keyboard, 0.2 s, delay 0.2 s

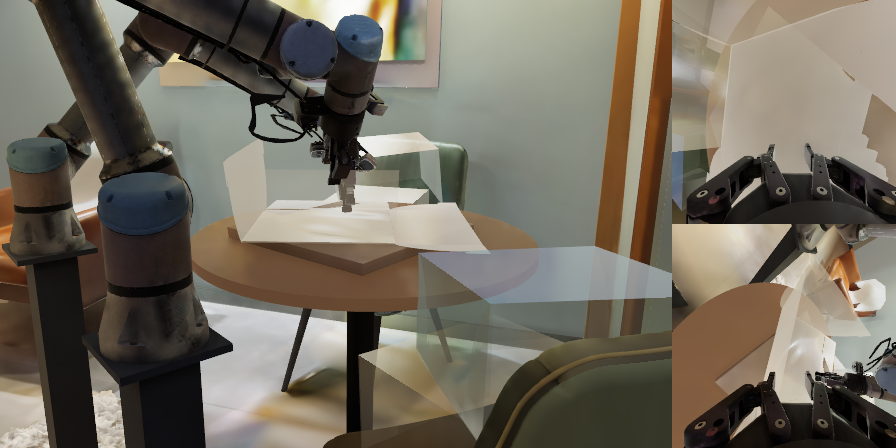R -8 185 1153, -14 78 61, -18 -62 76, 50. L 32 325 1467, 7 84 -54, -11 54 83, 50. Camera 379, 0 25 97, 100 0 0

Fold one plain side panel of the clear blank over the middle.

R> d6 f19 w46 k2 e2
